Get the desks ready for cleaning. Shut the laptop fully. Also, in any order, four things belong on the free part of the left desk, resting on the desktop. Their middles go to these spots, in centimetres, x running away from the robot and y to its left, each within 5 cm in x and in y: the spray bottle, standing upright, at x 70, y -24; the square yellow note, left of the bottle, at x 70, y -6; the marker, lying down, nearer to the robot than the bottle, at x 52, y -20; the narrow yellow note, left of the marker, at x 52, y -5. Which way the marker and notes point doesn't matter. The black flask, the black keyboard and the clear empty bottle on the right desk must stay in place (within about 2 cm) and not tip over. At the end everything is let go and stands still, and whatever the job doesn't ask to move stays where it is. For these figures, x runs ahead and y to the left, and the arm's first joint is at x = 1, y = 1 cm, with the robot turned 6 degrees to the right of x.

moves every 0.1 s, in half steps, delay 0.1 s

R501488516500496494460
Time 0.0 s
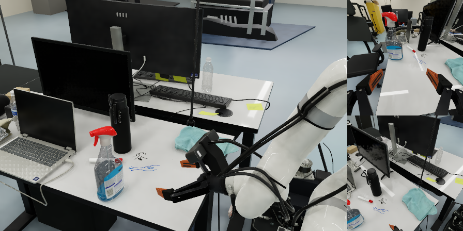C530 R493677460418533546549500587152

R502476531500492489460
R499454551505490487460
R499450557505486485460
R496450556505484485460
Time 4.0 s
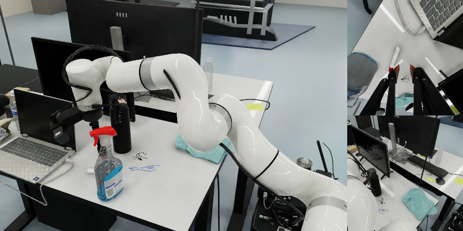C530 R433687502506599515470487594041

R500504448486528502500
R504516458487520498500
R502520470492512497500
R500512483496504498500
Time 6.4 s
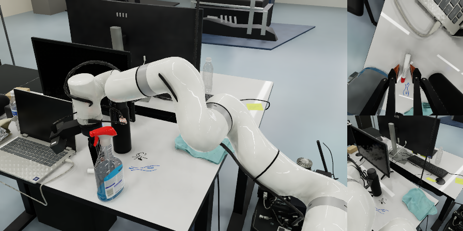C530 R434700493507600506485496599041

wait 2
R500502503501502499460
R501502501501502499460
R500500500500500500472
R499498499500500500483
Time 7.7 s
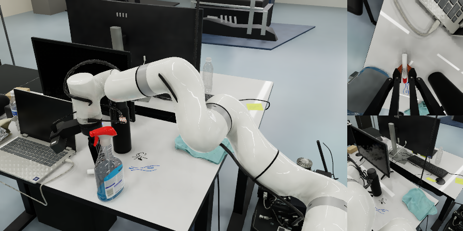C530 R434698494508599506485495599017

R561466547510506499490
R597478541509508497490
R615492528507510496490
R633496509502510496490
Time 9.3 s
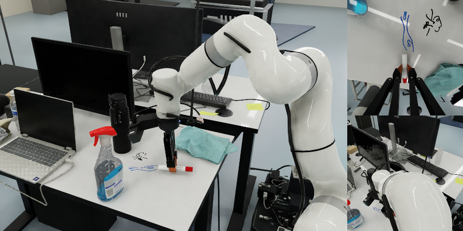C530 R502699495508600500511500599017

R506510500
R506504500
R504504502
R504502502
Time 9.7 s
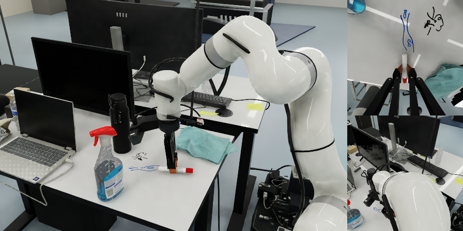C530 R502700495508600499511500599017

hold
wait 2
R500494500500502500528
R500488500500502500528
R503468506499500501523
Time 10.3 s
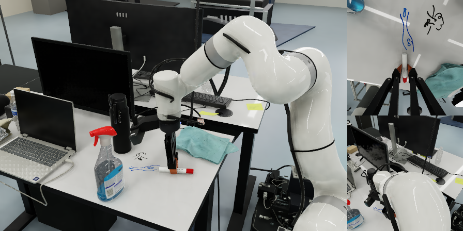C530 R503700495509600499512500599038

R504448513498500504506
R516430540498502510500
R530422563498504513500
R547434590497508517500
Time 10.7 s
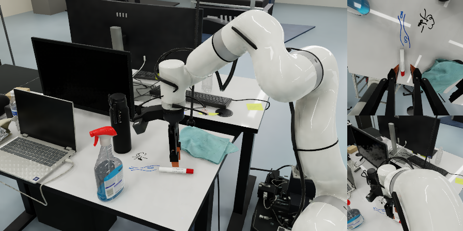C530 R507688502504600496512503599044

R555448605495508521500
R564466613497508523500
R563478616498508521500
R562488618501508521500
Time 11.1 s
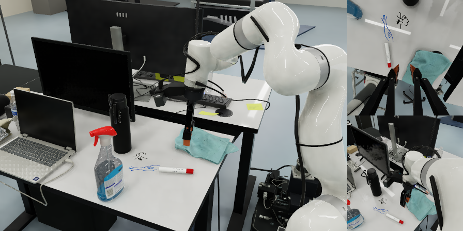C530 R519681523488599494516508598044

R559492620501508521500
R558496622501508521500
R556500623502508520500
R552502624505508520500
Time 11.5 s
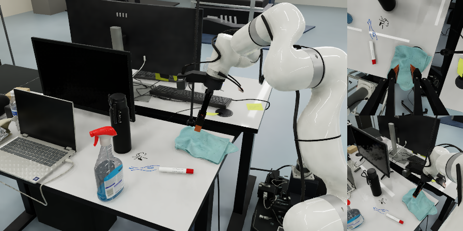C530 R530680547472596495519510598044

R549504624505508520500
R548506626505508520500
R545508628507508519500
R538510630509508519500
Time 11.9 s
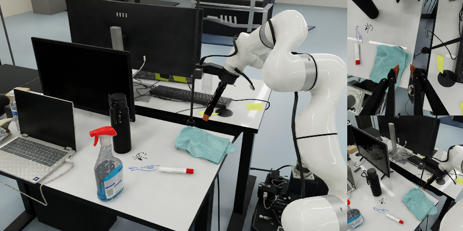C530 R540681572458591501523509597044

R532510632511508517500
R526512627511508514500
R519512625512508513500
R510512606512506510500
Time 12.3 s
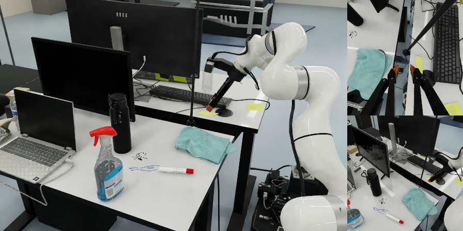C530 R545683597449585511528505596044

R505512589513506507500
R498510562507504504500
R497512544506502503500
R498508521
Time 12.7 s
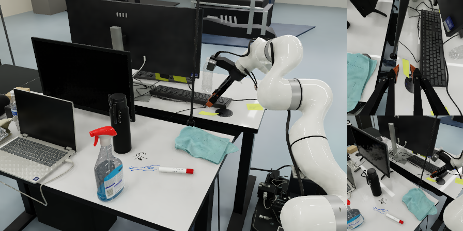C530 R545686611446582517530501595044

R498500507
R499496501
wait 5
R496512498
R492528497
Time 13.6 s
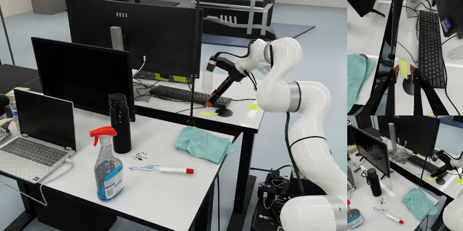C530 R545687612446582518531499595044

R489548494
R486558494
R489552494
R490542493
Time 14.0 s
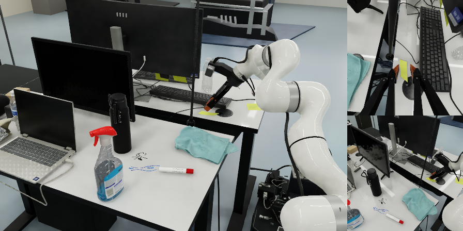C530 R543695612446582518531499595044

R493528496
R494524497
R494516497
R494510497
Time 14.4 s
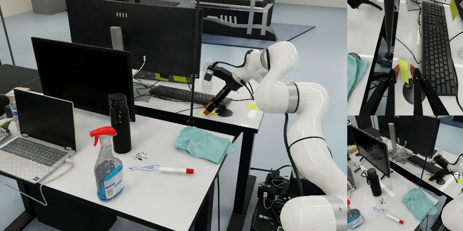C530 R543698611446582518531499595044

R497504497
R497506497
R497506497
R497504497
R499504499
R499504499
R499504499
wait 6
R500502497499500499460
R500502497499500499460
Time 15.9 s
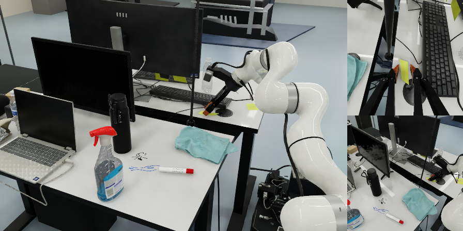C530 R542699611446582517530500595032

R501504501500500500468
R501504501500500500471
R503504500500500500472
R504504499500500500472
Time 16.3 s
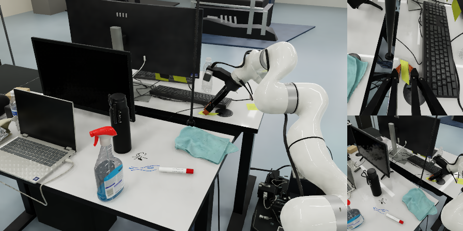C530 R542699611446582518530500595028

R504504499
R504504499
R504504499
R504504499
R504504499
R504504499
R504504499
R504504499
R504504499
R507484493
R513466488499498499490
